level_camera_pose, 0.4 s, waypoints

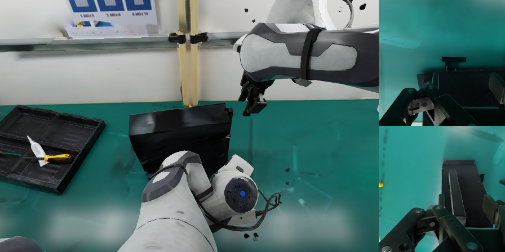R 151 489 505, -17 98 12, 9 14 -99, 53. L 62 716 369, -6 85 51, -99 -1 -11, 67. Camera 795, -3 75 66, 100 3 0
R538622376483598512509514401053 L516679342494585551401499489067

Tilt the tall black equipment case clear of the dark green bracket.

R537621376482598511509513401053 L516679344493584554401499488067
